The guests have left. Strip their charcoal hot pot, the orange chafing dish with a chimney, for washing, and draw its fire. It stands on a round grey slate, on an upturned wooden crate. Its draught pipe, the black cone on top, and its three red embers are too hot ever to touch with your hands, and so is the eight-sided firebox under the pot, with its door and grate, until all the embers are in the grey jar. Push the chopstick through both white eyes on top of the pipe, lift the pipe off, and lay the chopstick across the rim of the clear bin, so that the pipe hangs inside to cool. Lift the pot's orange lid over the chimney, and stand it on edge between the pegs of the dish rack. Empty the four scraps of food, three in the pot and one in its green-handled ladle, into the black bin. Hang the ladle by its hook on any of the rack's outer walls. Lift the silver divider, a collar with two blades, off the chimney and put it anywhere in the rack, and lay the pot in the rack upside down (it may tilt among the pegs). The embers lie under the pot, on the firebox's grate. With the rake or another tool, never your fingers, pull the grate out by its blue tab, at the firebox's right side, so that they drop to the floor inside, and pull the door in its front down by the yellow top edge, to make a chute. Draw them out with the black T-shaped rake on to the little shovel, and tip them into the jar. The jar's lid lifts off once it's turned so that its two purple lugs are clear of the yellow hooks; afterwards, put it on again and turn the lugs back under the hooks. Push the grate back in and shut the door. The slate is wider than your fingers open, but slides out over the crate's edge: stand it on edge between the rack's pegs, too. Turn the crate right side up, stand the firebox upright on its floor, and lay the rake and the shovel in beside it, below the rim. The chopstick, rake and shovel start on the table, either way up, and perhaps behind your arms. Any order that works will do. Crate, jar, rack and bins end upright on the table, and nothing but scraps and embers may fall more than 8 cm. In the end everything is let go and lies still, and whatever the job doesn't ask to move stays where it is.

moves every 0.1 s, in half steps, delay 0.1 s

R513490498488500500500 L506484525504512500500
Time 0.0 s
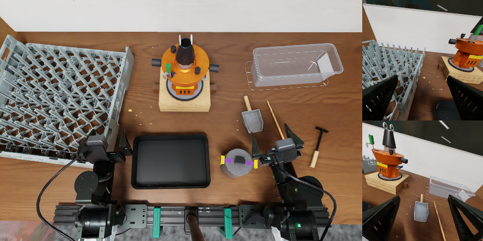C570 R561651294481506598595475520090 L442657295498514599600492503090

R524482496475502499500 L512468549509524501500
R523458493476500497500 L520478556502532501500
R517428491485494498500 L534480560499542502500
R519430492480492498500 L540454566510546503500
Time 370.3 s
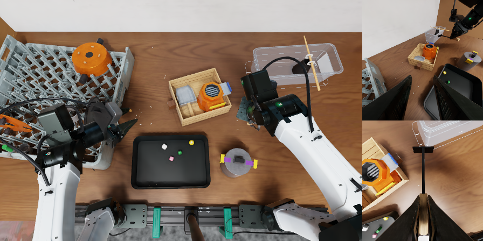C570 R554663313515591539595497469013 L462647303573538556561499421039

R419454531508506502490
R435458526510506503490
R435460526511508504490
R431460526509508505490
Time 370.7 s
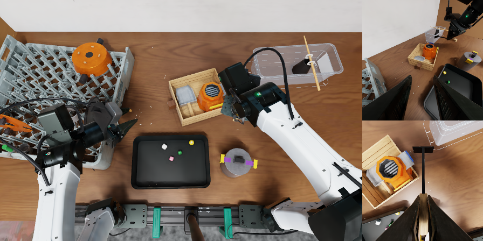C570 R542661315514592536595497470013 L462647303573538556561499421039

R416460527508504507490
R433464523509506505490
R431466522508504507490
R422468521507504509490
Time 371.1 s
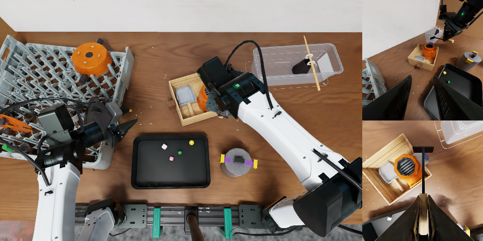C570 R531659317513593534596497471013 L462647303573538556561499421039

R409472523504502509490
R425474516504504509490
R424476518504504509490
R420476517504502509490
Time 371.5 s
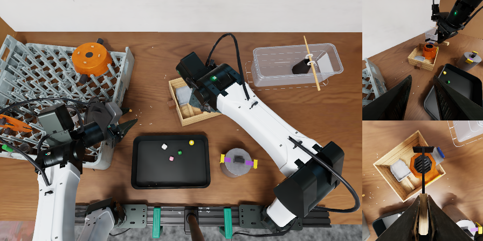C570 R519659319512594531596497472013 L462647303573538556561499421039

R413480518503502511490
R420482513503502511490
R441492516500504512490
R461498519498504511490
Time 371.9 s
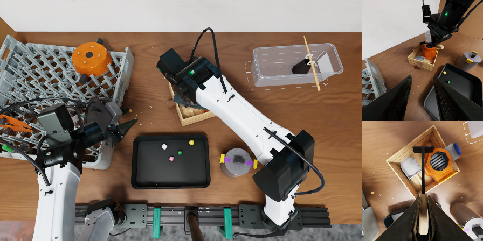C570 R507660321509595529596499473013 L462647303573538556561499421039

R473502519495504509490
R478500517495504509490
R481496516498504511490
R485492517499504509490
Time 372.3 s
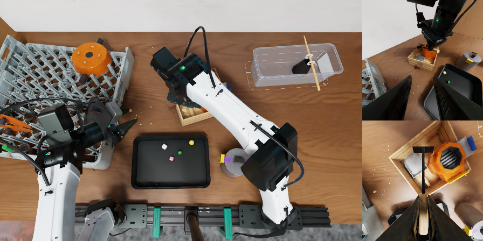C570 R503663322507597523596499474013 L462647303573538556561499421039

R490488517500504507490
R493492515501504505490
R497494510
R499492509503502502490
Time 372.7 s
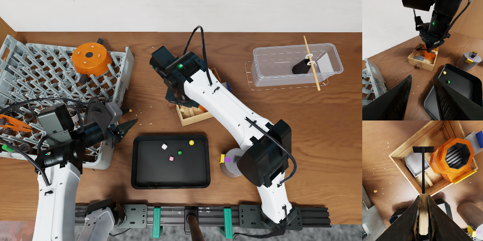C570 R501665323506598520596499473013 L462647303573538556561499421039

R502490508
R502490508
R501488510505502503490
R501486510505502503490
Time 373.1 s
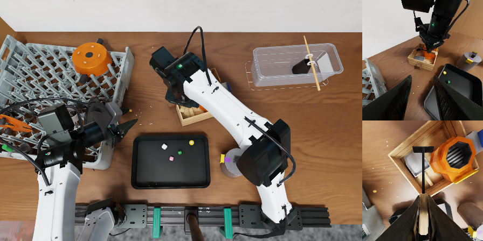C570 R501666323506598519596499473013 L462647303573538556561499421039

R502486508
R502486508
R500486507
R499486506
R500486504
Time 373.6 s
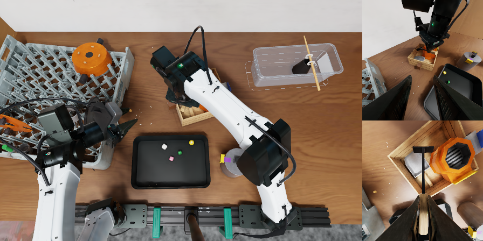C570 R502666323506598520596499473013 L462647303573538556561499421039

R500490504
R501492503
R502494501
R502494501
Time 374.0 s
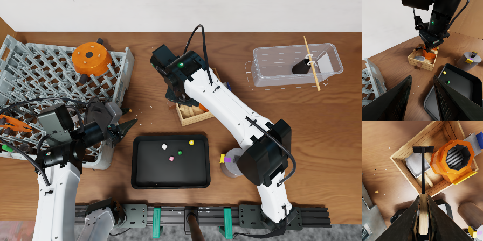C570 R501665324505598521596500473013 L462647303573538556561499421039

R502494501
R502494501
R502494501
R500496500
R500496500
hold
R500496500
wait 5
R501514498
R501532498
R506552494499500502490
R509568489494500499490
R517566494497502493490
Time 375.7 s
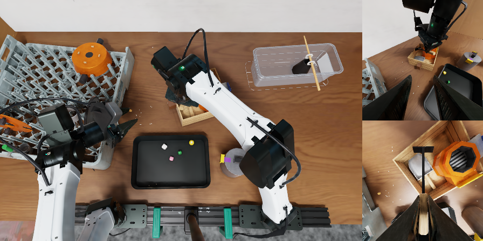C570 R501668325503597524596504473013 L462647303573538556561499421039

R524558503500502493490
R533546511503502490490
R537538515506502490490
R535534516511500490490
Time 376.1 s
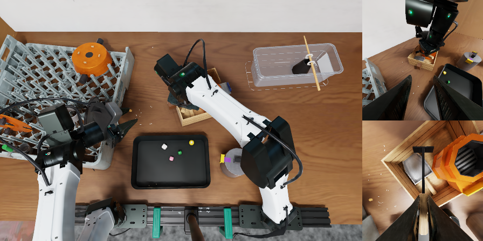C570 R503675327505596526596503471013 L462647303573538556561499421039

R532536512511498490490
R523540500512498488490
R515542490512498488490
R509538485509496489490
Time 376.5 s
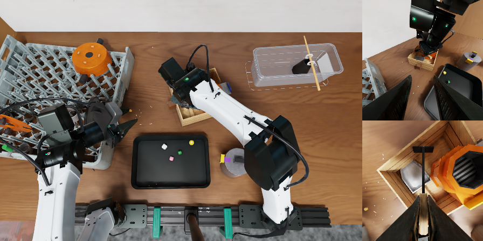C570 R505679330506594535596504471013 L462647303573538556561499421039

R508534484507496488490
R503532483508496491490
R503532483508498491490
R505532480508498491490
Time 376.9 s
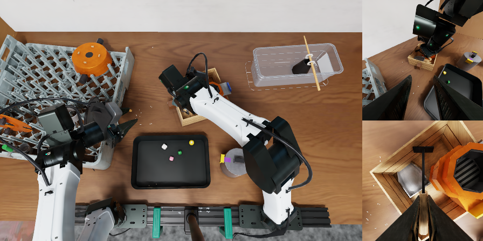C570 R506682331509591541596504471013 L462647303573538556561499421039

R505528484502498492490
R505524484497498493490
R503520488496498495490
R503520488496498495490
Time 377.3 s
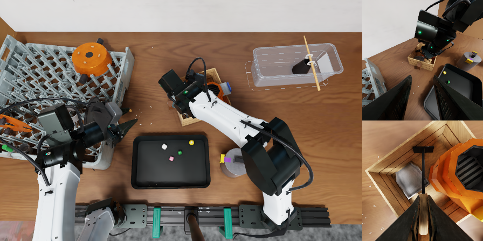C570 R506683331510589544596503472013 L462647303573538556561499421039

R503520488496498495490
R503520488496498495490
R503520488496498495490
R503520488
R503520488
R501516491
R499512495
R499510497
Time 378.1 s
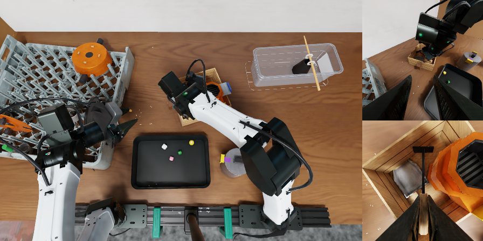C570 R507684329511590543596501472013 L462647303573538556561499421039

R501510498
R501508498
R501508498
R501508498
R500508500
R500506500
R500504500
hold
